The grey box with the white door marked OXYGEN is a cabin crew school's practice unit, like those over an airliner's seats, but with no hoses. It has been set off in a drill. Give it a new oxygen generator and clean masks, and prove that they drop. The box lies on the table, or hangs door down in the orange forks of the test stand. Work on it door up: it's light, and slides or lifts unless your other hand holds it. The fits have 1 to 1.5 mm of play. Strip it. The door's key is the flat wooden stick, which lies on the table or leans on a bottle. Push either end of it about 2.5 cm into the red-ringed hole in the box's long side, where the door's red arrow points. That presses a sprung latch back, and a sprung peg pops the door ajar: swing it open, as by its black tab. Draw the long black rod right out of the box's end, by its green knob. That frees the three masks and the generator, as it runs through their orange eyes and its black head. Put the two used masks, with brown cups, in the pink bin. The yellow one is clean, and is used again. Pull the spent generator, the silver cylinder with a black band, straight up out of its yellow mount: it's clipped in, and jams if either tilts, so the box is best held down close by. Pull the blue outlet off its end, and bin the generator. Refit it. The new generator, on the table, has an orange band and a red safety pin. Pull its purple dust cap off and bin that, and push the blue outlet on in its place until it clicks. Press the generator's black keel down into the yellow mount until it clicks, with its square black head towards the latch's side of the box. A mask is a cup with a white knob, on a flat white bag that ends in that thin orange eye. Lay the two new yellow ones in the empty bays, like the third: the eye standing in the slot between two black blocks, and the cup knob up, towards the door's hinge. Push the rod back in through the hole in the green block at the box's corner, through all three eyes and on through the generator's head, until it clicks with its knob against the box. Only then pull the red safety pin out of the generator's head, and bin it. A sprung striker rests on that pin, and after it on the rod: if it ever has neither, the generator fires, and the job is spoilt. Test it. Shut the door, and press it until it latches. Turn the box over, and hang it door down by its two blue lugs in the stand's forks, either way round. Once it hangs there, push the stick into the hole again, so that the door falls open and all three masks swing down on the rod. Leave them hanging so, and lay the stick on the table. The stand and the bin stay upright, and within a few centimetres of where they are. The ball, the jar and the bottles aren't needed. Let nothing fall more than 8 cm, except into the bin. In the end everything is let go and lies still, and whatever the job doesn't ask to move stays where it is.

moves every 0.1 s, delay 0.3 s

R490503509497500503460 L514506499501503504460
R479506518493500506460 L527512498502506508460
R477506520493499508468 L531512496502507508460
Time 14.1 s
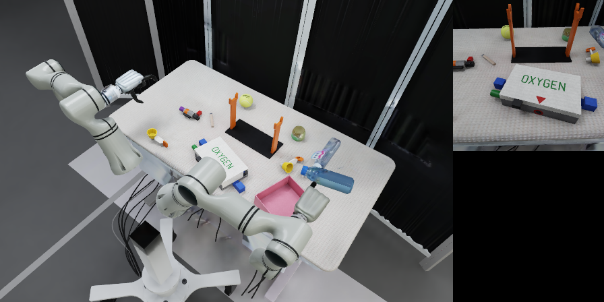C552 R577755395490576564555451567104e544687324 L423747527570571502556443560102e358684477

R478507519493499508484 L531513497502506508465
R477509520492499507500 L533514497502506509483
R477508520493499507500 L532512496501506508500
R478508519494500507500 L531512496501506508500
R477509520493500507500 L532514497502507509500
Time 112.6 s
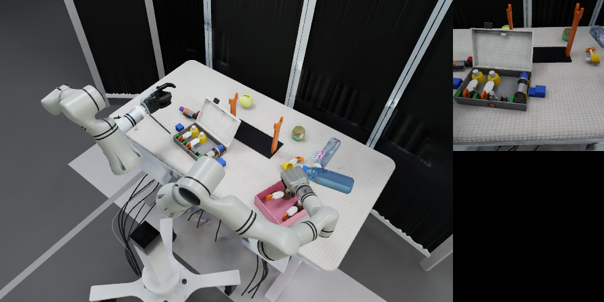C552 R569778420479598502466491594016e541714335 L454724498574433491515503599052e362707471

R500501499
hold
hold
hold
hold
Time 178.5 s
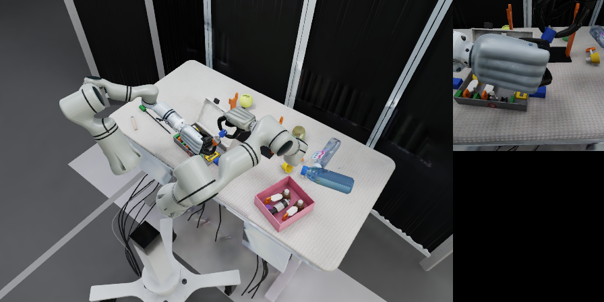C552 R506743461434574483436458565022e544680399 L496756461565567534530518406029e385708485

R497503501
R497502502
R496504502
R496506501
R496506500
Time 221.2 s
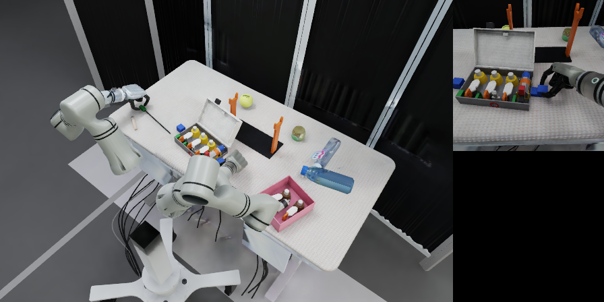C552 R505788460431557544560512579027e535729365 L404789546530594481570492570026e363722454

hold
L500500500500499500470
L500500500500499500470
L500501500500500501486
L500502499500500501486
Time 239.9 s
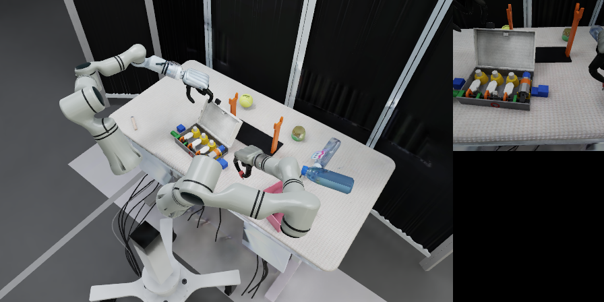C552 R525764428466590471448508585015e552688340 L481746511506587452599488491058e382697489

R523501476501504497491 L511497510493489501500
R521501479501504497491 L510497509494491501500
R520501479501504497491 L510499509495491500500
R523501476501504497491 L510501510493489501500
R520501479500504497491 L508501509495491501500
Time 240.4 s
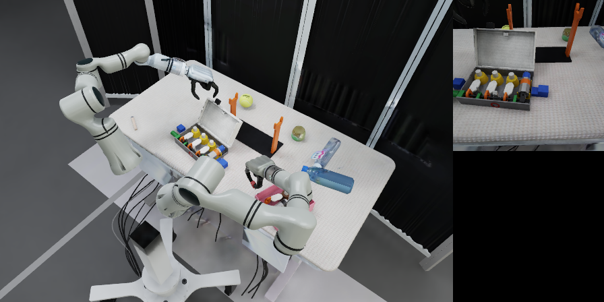C552 R535764417469592474453509588015e547687329 L487744515515580442599489511058e384694491

R519501479500504497491 L509502509495491501500
R522501476501504497491 L511504511493489501500
R521502479501504498491 L509504510495491501500
R518505481501503498491 L509505510494491501500
R517507482501503498491 L510506510493490501500
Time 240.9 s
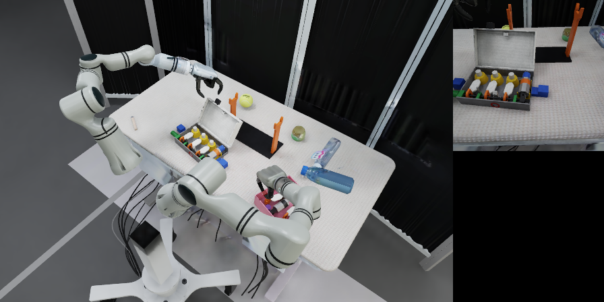C552 R546765406474594477459511591015e542686321 L492744519525573436595493530058e387690492

R515508484500503498491 L509505509495491500500
R507510492 L502509503498495500500
R502513497 L496513498499497500500
R500514498 L495513495
R500511499 L495511496499499500500
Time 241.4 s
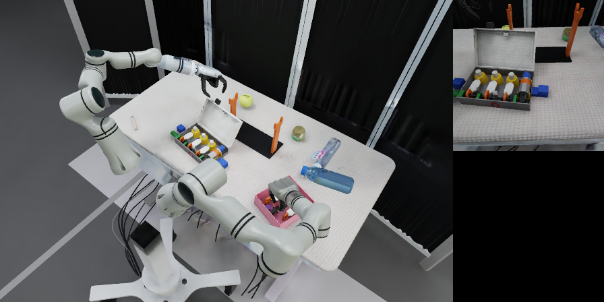C552 R554768397476595479464511593015e538688317 L496746523535566433590498544058e392687494

R500509500 L497508497
R500508500 L497508497499499500500
R500508499 L497507497
R500507499 L497507497
R500507499 L497507497499499501500
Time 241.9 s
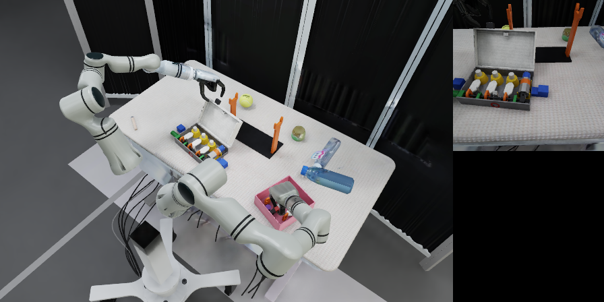C552 R555773396476595480465511593015e537692317 L495751522537565433588498547058e390689493

R500505500 L498505498
R500502500 L499502500
hold
hold
hold
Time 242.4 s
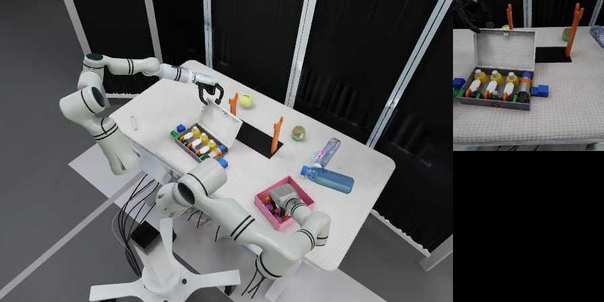C552 R556776396476595480465511593015e537695318 L493755520537564433588500548058e389690493

R500501500500500499521 L498498498
R500501500500500500521 L496497496
R499501500500500500513 L487490489
L480484482
L482487486
L481489487
L477489481
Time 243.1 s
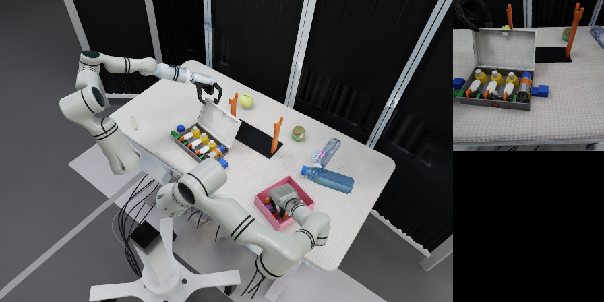C552 R556776396477595480465511593023e537695318 L491752516537564433588500548058e386686493

L481492485
L480495485
L475496480
L479498482
L480501484
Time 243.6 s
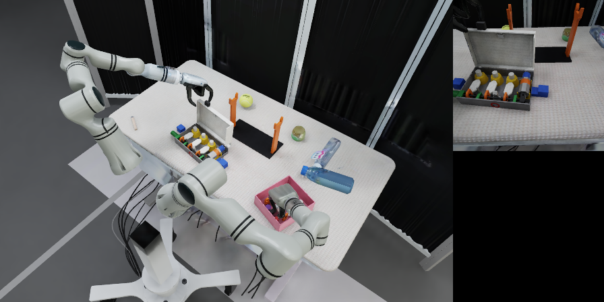C552 R556777396477595480465511593024e537695318 L481746508537564433588500548058e376675490

L477504480
L480504482
L481506484
L479510482
L483510483
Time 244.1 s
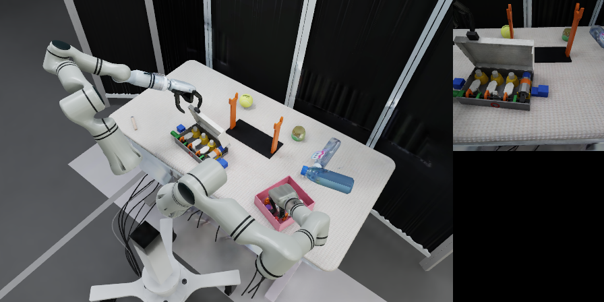C552 R556777396477595480465511593024e537695318 L471746498537564433588500548058e367672484

L490514483
L492521480
L494519481
L499520484
L502526484
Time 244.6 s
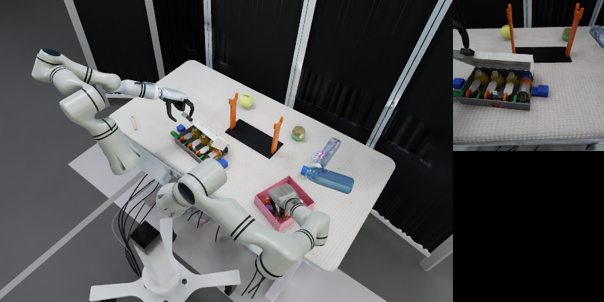C552 R556777396477595480465511593024e537695318 L462752489537565433588500548058e359676478

L501522484
L502520489
L502521492
L501521490
L501516493
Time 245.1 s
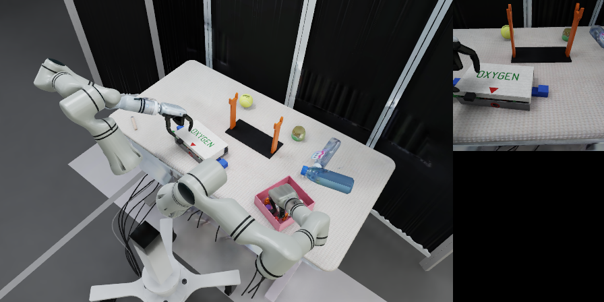C552 R556777396477595480465511593024e537695318 L462762481537564432588500548058e359684477

L500513496
L499511498
L498510498
L498509498
L499506500
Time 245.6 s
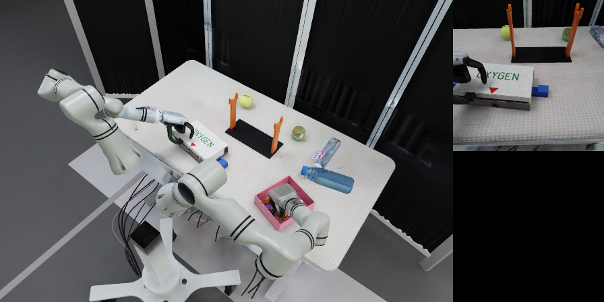C552 R556777396477595480465511593024e537695318 L462772478537564433588500548058e359694475

L499506500e500504498
L499507500
L498508499
L499505499
L499502500
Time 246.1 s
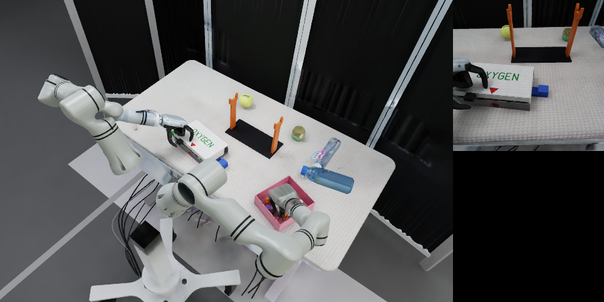C552 R556777396477595480465511593024e537695318 L462775477537564433588500548058e358698473

hold
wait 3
L499480502
L498459505501499501500
L497471520503498504500
L494495532504497507500
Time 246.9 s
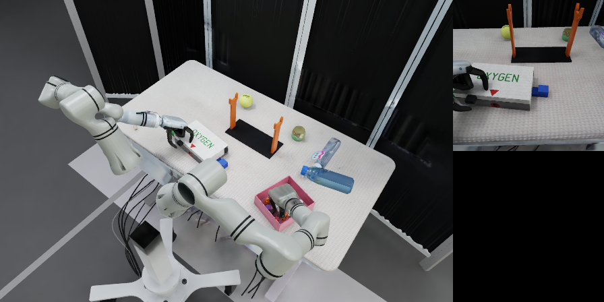C552 R556777396477595480465511593024e537695318 L461775477537564433588500548058e359697473

L493505536505497508500
L494505536504497508500
L494506536504497508500
L494506535504498508500
L494506534504498508500
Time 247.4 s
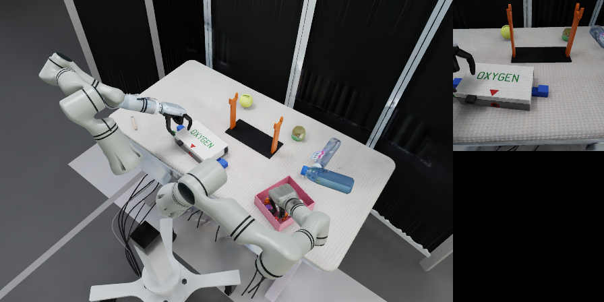C552 R556777396477595480465511593024e537695318 L460768487534570437586505551058e364682482

L494505533504497507500
L495505529504498506500
L497504521503499505500
L499508512502499504500
L499512506
